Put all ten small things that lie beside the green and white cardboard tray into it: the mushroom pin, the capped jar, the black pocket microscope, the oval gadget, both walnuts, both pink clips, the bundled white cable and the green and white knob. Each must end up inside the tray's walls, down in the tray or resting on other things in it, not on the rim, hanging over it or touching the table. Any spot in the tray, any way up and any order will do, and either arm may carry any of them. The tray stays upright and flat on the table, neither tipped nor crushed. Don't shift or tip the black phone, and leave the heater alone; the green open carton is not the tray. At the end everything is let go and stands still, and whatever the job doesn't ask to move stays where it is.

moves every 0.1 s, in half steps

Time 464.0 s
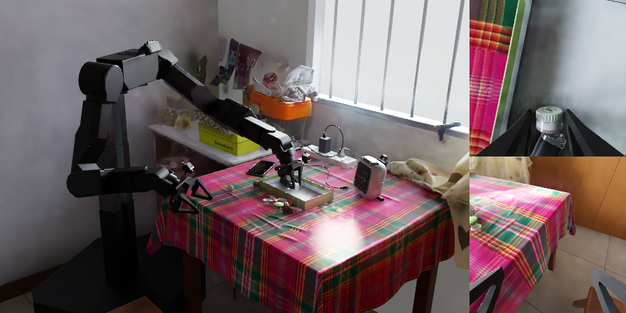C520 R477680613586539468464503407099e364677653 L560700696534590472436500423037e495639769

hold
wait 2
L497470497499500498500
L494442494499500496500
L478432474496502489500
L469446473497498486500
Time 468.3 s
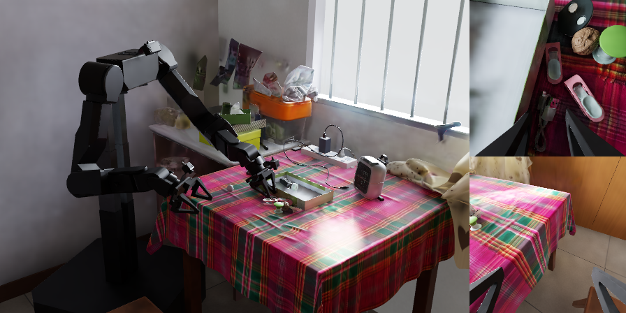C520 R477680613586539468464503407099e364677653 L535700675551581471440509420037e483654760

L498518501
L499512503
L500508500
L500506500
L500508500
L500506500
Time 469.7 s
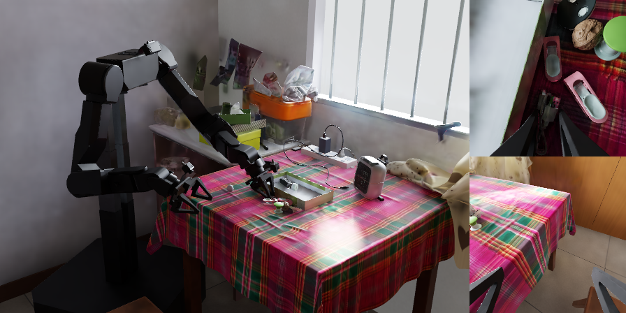C520 R477680613586539468464503407099e364677653 L534702675550582471440509420017e482654759

L500500500500500500477
L501502502500500500489
L501500504500500500490
L501500504500500500490
L501472504
L501444502
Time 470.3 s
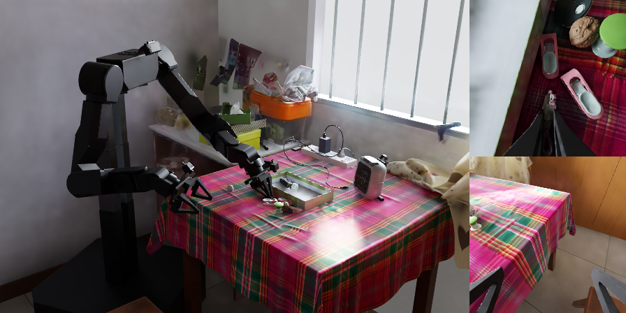C520 R477680613586539468464503407099e364677653 L533701675548583472440508420010e483654759

L524408502494498494490
L551380507490494489490
L579396514489490487490
L589428517489492487490
L583466525493492492490
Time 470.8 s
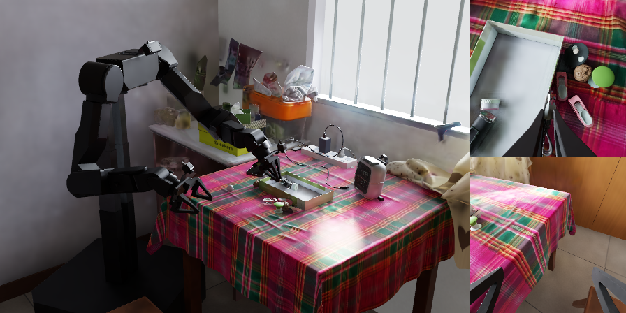C520 R477680613586539468464503407099e364677653 L542684675552579468443505418010e488648761

L590488538496488495490
L597490540496486495490
L582484532496488495490
L570490528496490495490
L566496523496492495490
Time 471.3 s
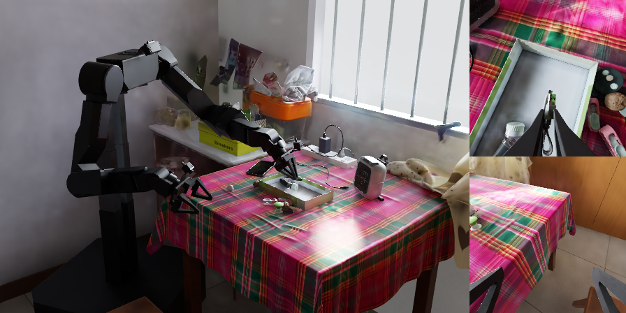C520 R477680613586539468464503407099e364677653 L558685680556576468448503415010e491644761

L566508525497490497490
L564512519496490495490
L543522508497492497490
L526528501496494499490
L516518498
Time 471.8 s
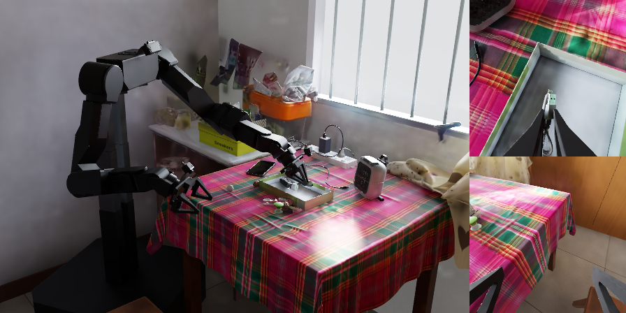C520 R477680613586539468464503407099e364677653 L568692684559574469452501412010e492642757

L516512503
L512506498
L511504494497498497490
L509498490
L506500494
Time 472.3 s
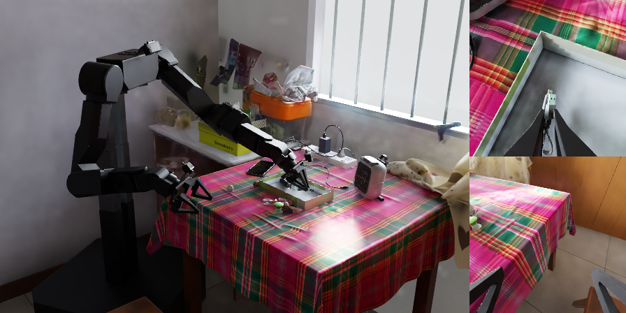C520 R477680613586539468464503407099e364677653 L569698685560574469453501412010e491642755

L509500495
L509500495
L509500495
L508490493
L507490495
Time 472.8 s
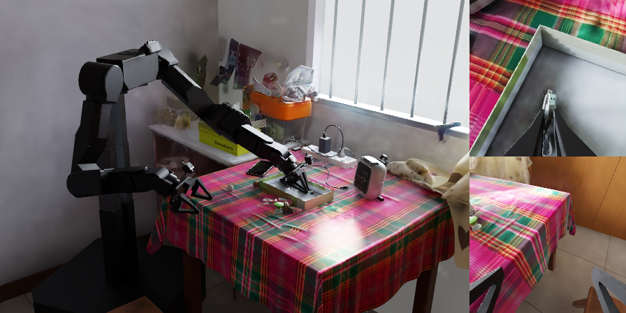C520 R477680613586539468464503407099e364677653 L569700684560574469453501412010e491641754

L507488495
L507488495
L507488495
L505488496
L505488496
L505488496
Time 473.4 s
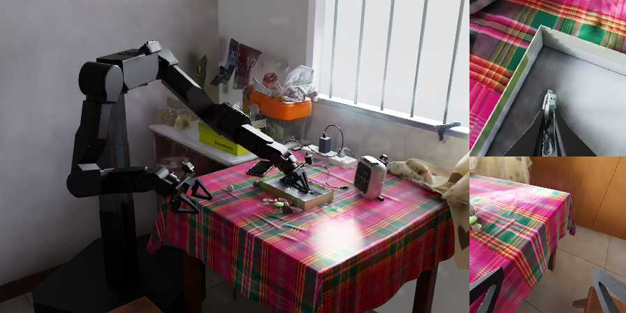C520 R477680613586539468464503407099e364677653 L569700684560574469453500412010e491641754

L505490496
L502492495
L501496497
hold
hold
hold
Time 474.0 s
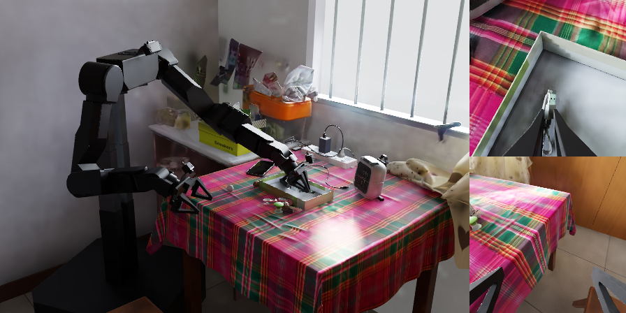C520 R477680613586539468464503407099e364677653 L570699684560573468453500411010e491641753

L499500498500498500532
L499500498500498500532
L499500498500500500525
L501500502500500500506
L502500506
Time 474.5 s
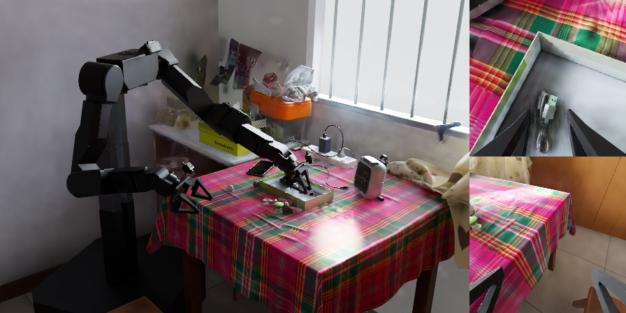C520 R477680613586539468464503407099e364677653 L569699683560573468454500411040e491641753

L502502506
L502500506
L499474503
L493448498501496502500
L472442482500496500500
L447460470500496500500
L430480459499498503500
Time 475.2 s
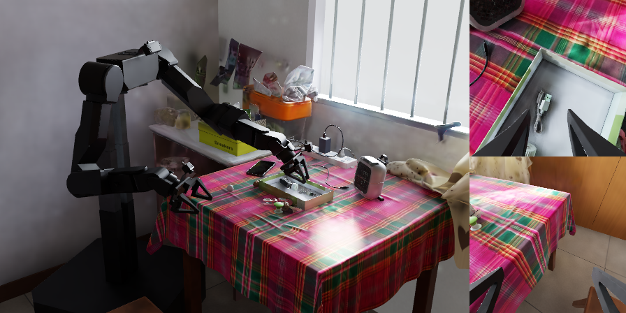C520 R477680613586539468464503407099e364677653 L566687682561575474461499408040e491642754

L417506458502498506500
L413512453503498508500
L407508442502500506500
L410508443502498506500
L412512449500498506500
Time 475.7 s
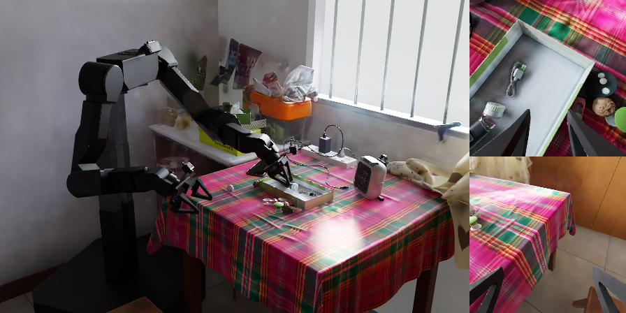C520 R477680613586539468464503407099e364677653 L549687674559578480469500405040e485647749

L431512461501500504500
L435514466502500506500
L436514470504498505500
L430518464502498506500
L426522459500500506500e478506468
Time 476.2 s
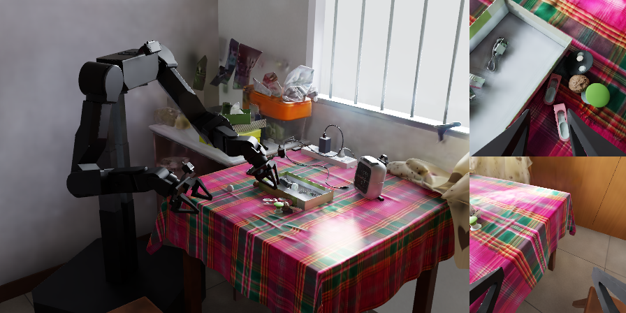C520 R477680613586539468464503407099e364677653 L537688668557581484474499403040e481648743

L440536468502500506500e479506471
L458540479505500502500
L471538491
L477546500
L485546505
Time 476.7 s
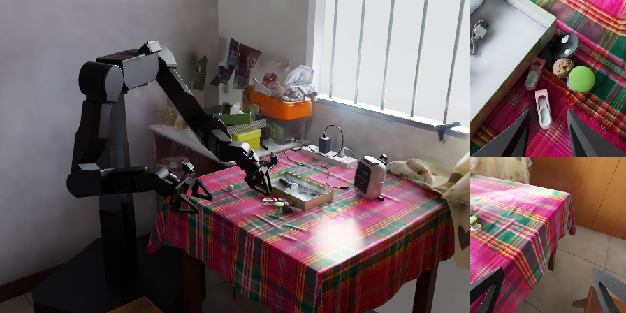C520 R477680613586539468464503407099e364677653 L532692664557581485474500403040e478649738

L485538505
L481528500
L482518498
L484516497
L485516499e500502500
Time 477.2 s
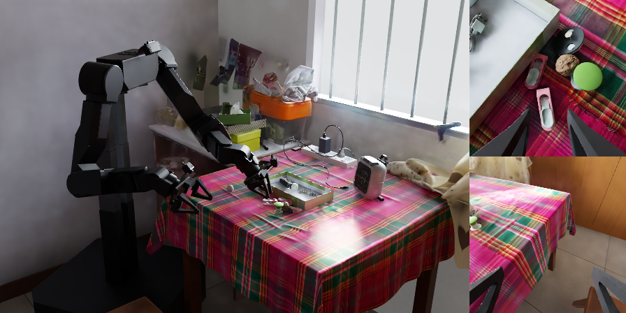C520 R477680613586539468464503407099e364677653 L531695664556582485475500403040e477649738

L485516499
L492508501
L496506501
L494508500
L496506499
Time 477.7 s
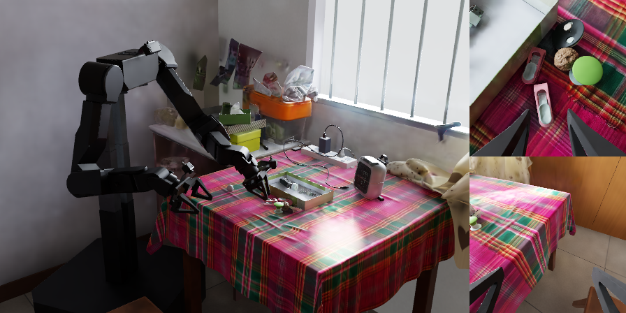C520 R477680613586539468464503407099e364677653 L530696664555582485474500403040e477649738

L498504501
hold
hold
hold
L501506502497502491500
L501512502494502483500
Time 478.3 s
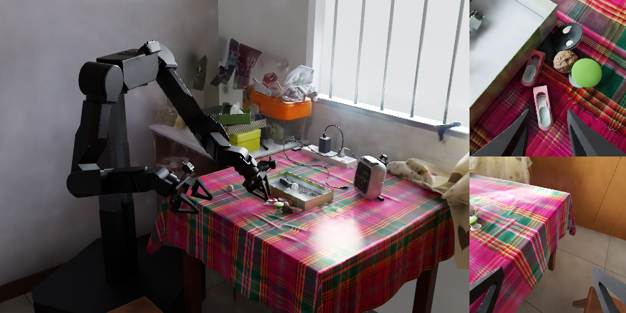C520 R477680613586539468464503407099e364677653 L530697663559579484474500403040e477650738

L492518503495502491500
L498514505
L508502504
L508506506
L506512506e510494505
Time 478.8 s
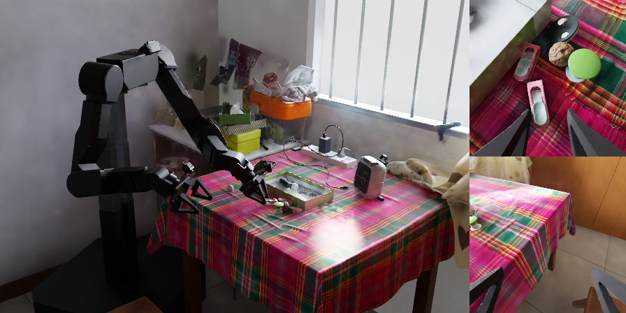C520 R477680613586539468464503407099e364677653 L528700663560577481472498404040e474653739

L503514509e510494505
L515498512504500494500
L520492514
L520492514
L519492512
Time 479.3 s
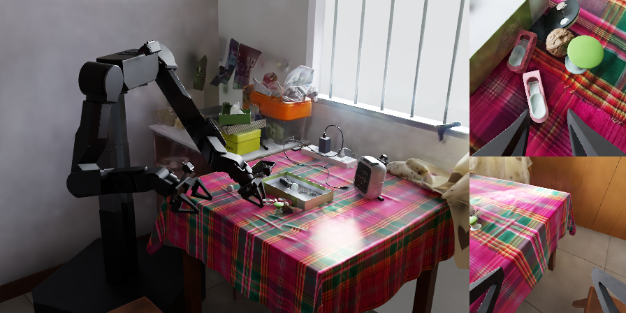C520 R477680613586539468464503407099e364677653 L527702663560578481472498404040e474653739

L519492512
L516492509
L512494504
L506492498
L501496496
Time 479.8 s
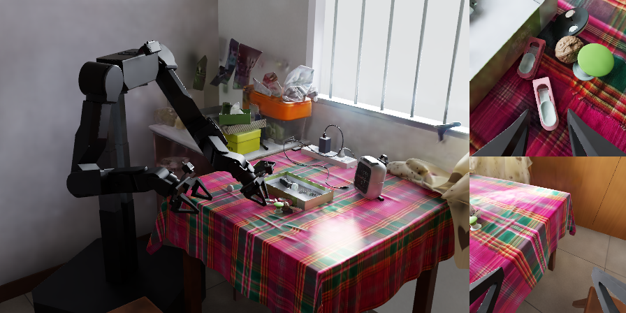C520 R477680613586539468464503407099e364677653 L529702664561577482473499404040e475653740

L501496496
L499498496
L499498496
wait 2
L500500500501500502460
L500500500501500502460
L500500500500500500474
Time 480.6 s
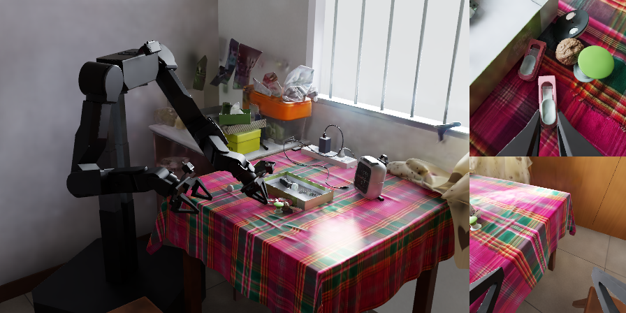C520 R477680613586539468464503407099e364677653 L530701664561577483473499404017e476652740

L499500498500500500484
L497502499500500500484
L497502499500500500484
L499472498500502500490
L500442500500506500490
L541418507497514497490
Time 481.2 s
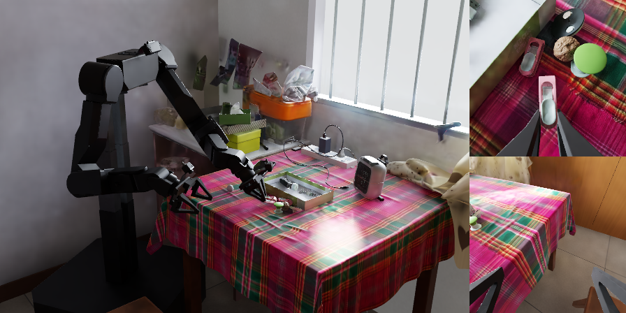C520 R477680613586539468464503407099e364677653 L529697664558579482470500405017e478651741

L583414525496516495490
L597448546499510496490
L585480546499508498490
L558500532
L557506535503502501490
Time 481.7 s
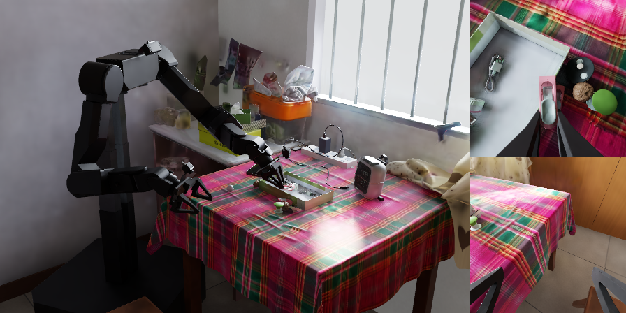C520 R477680613586539468464503407099e364677653 L545688669557578474459500409017e488643750

L567500538502504499490
L573504544500502500490
L570510547501500502490
L560524542503502501490
L549528536
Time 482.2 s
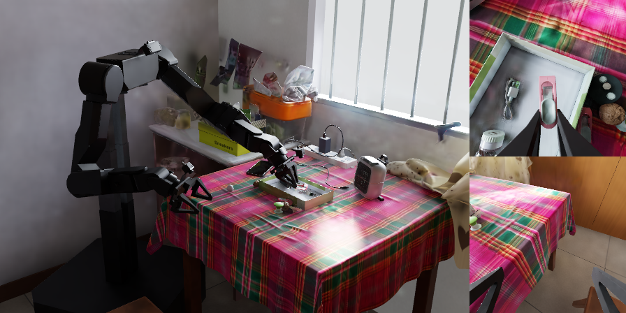C520 R477680613586539468464503407099e364677653 L558690674555578470452500412016e492639752

L535524532503498503490
L521526522
L512520510
L507522508
L499520498
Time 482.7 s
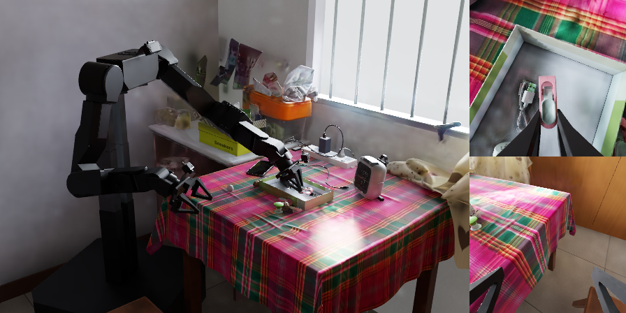C520 R477680613586539468464503407099e364677653 L562696679555579472453502412016e492638752

L495518493497502503490
L495516493
L500518500
L500518500
L497512497
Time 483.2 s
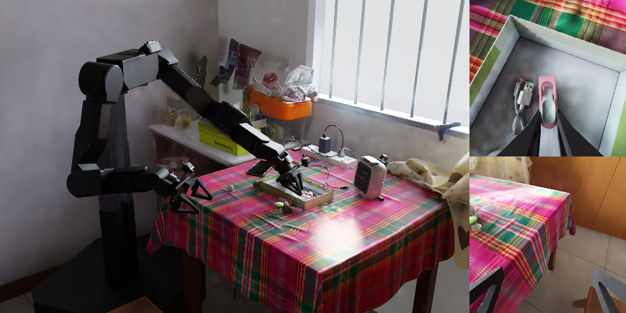C520 R477680613586539468464503407099e364677653 L563700679554579472452501412016e492638750

L496504495
L495500493
L495500493
L496500495
L497500497
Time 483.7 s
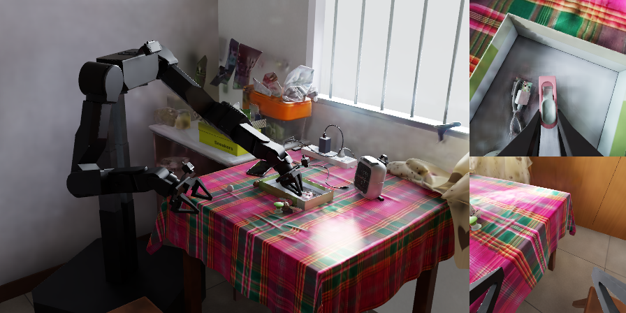C520 R477680613586539468464503407099e364677653 L562700678554579471452500412016e492638750

hold
hold
L499500498500500500514
L497502499500500500514
L497502499500500500513
hold
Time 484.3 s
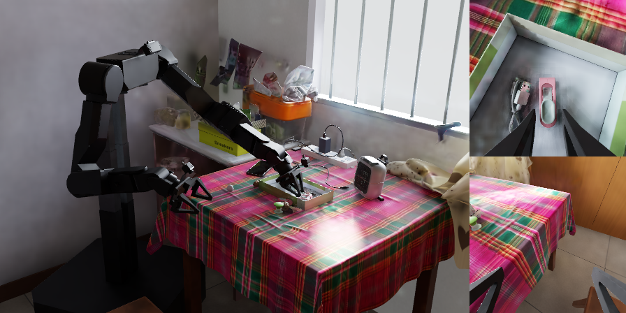C520 R477680613586539468464503407099e364677653 L562700678554579471452500412029e492638750

hold
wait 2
L500478500
L500456500502502499500
L492438488501508497500
L490436495504510494500
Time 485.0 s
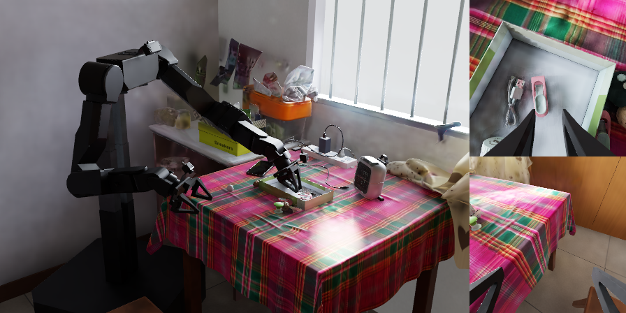C520 R477680613586539468464503407099e364677653 L559693676551581471451500413029e492638752

L482448492506510494500
L472460482506510494500
L465476474507510495500
L461488476505510496500
L462498477506510498500
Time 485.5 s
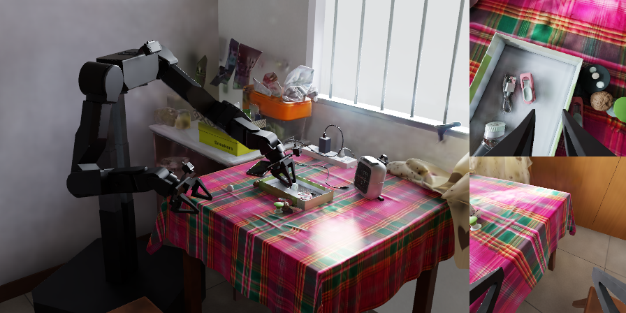C520 R477680613586539468464503407099e364677653 L553686672552581471446504416029e493638753

L460502476506510498500
L464508481506508500500
L466514482504506501500
L472518487504504499500
L473520490504506501500
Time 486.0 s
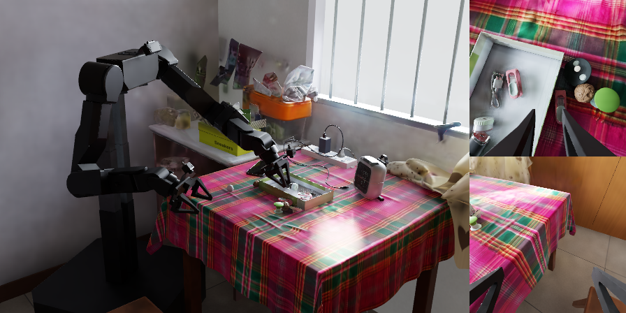C520 R477680613586539468464503407099e364677653 L547686668551581472444507418029e492638751

L474520492503506501500
L478516493
L478516491504504501500
L480516490504506501500
L483514493
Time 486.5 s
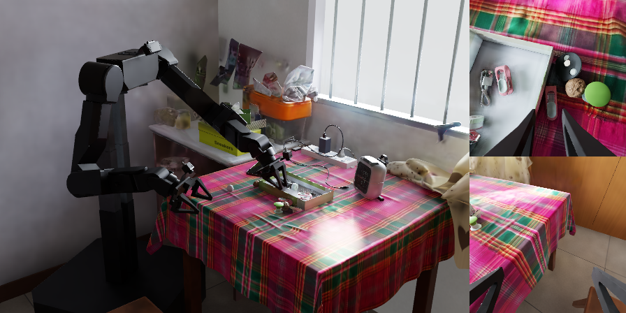C520 R477680613586539468464503407099e364677653 L544688666550581471442507419029e491639750

L490514501
L493514505
L493514505
L493514505
L493514505
L495512504
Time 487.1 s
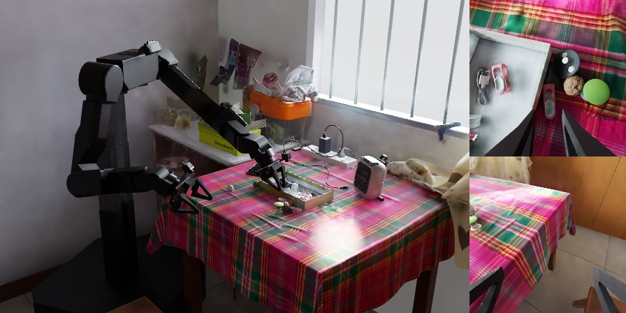C520 R477680613586539468464503407099e364677653 L543689666550582471441507419029e491640750

L499506503
hold
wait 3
L501518502
L501532502
L498538507
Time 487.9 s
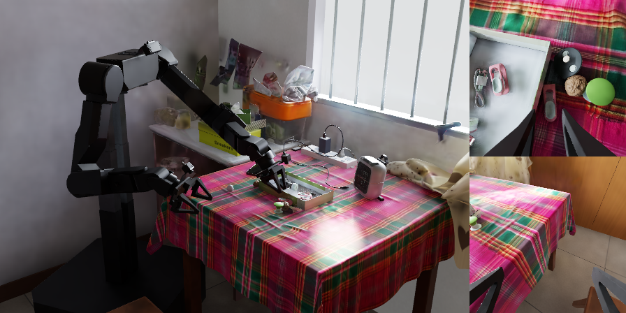C520 R477680613586539468464503407099e364677653 L544692667551581471441508420029e490641750

L494536502
L495526493
L495522493
L495522498
L496522499
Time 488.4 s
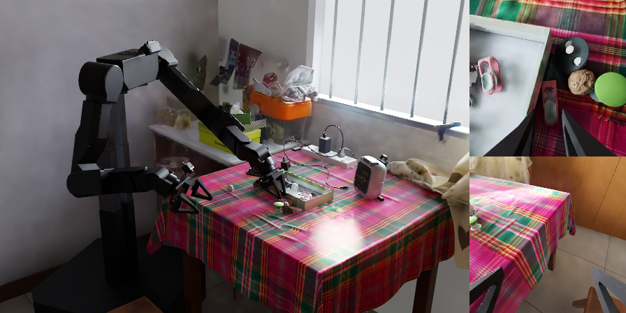C520 R477680613586539468464503407099e364677653 L544697667551581472441509420029e489642749

L495520498
L494520496
L494518494
L495512498
L495506498
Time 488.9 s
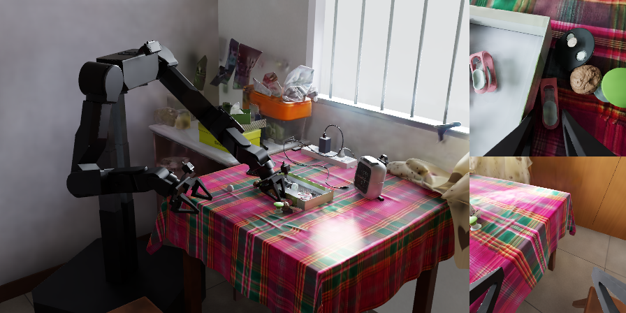C520 R477680613586539468464503407099e364677653 L543700667551582472441509420029e488643748

L496502495
L496502495
L497502497
L497502497
hold
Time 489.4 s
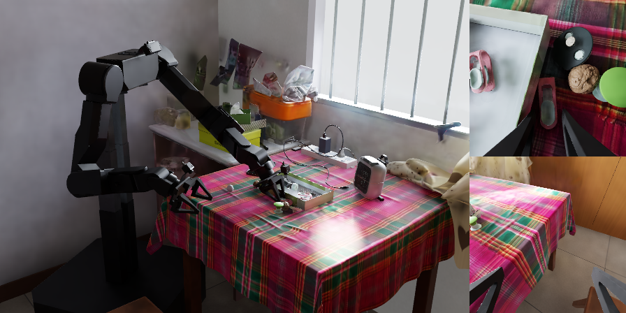C520 R477680613586539468464503407099e364677653 L543701667550582472441509420029e488643747

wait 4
L500500500499498498471
L500500500499498498471
L497500499500500500484
L499500498500500500484
L500500500500500500484
L500470500
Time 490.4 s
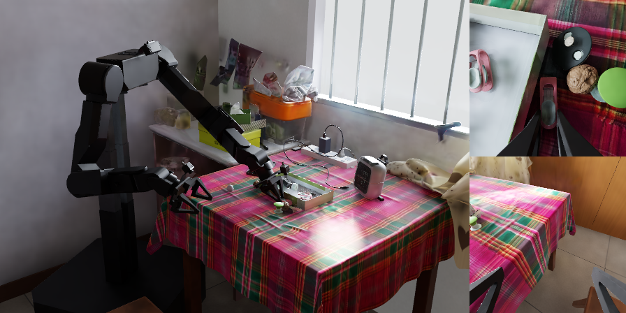C520 R477680613586539468464503407099e364677653 L542701667550582472442508419016e488643748

L501442502
L515402505497500497490
L535376519495496493490
L562390537494494489490
L567420546493494492490
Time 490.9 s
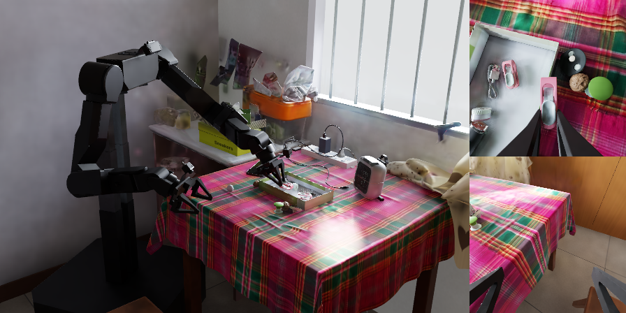C520 R477680613586539468464503407099e364677653 L545685670549583473444506418016e492639753

L564456560495492498490
L565472570496492499490
L569472569497492497490
L562470554496492495490
L557478547496492495490
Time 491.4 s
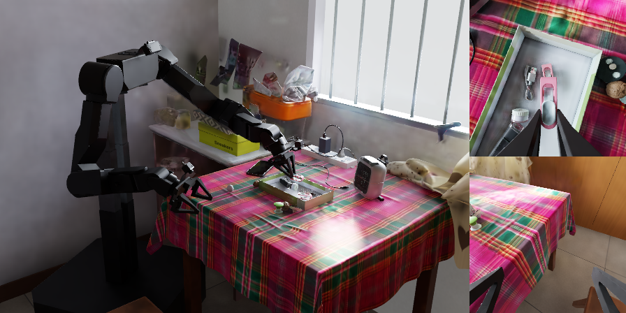C520 R477680613586539468464503407099e364677653 L555683683549583473448503415016e495638763

L556488550497492497490
L559504558499490498490
L560514559499490498490
L544526546499490498490e497506510
L534528535499490498490e494510502
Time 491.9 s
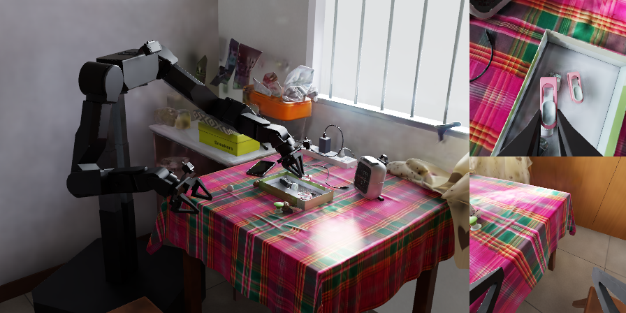C520 R477680613586539468464503407099e364677653 L565687691551581473452501413016e496638766

L518530526501492502490
L502536512
L500526500
L501520497
L503518501
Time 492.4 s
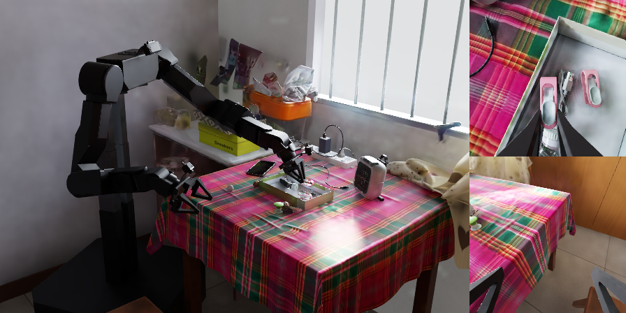C520 R477680613586539468464503407099e364677653 L566693693551582474453501412016e494640765

L503516503
L501516504
L501516502498498501490
L502516499
L501510502
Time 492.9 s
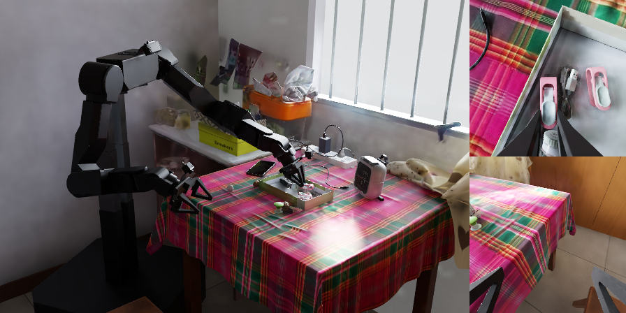C520 R477680613586539468464503407099e364677653 L566697693551582474454501411016e494640764

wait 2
L503496501
L503496501
L504496501
L504496501
L504496501
L503496501
L503496501
L503496501
L503496501
hold
R514500527505502507460 L502498499500500500514
R528502554507502513460 L502498499500500500512
